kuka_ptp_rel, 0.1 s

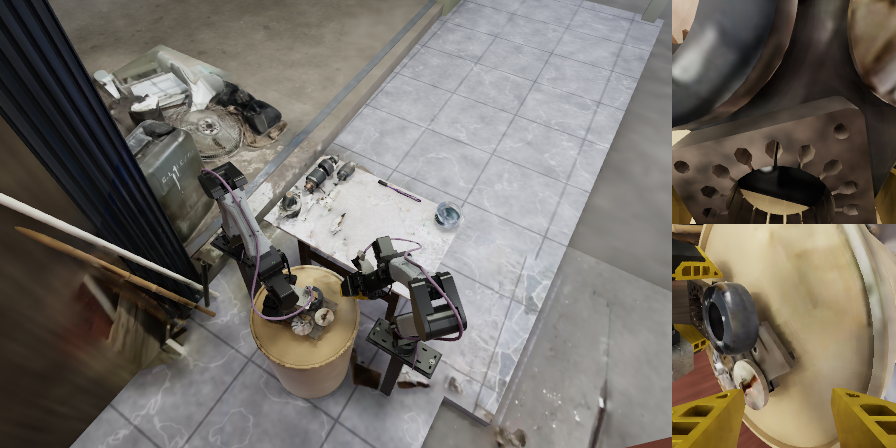R joints 48 69 25 -35 -43 8, 39 -100 61, -41 56 -72, 54 -49 -68, 52. L joints -111 93 44 -36 -5 -40, -80 64 14, 5 -11 -99, -94 -33 -1, 94. Camera -443 -361 1172, 50 32 -81, 54 -84 0

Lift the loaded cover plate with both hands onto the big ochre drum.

R: PTP_REL {A1 -0.05, A2 -0.12, A3 0.02, A4 -0.15, A5 -0.06, A6 -0.02}
R: GRIP(52.3)
L: GRIP(94.4)
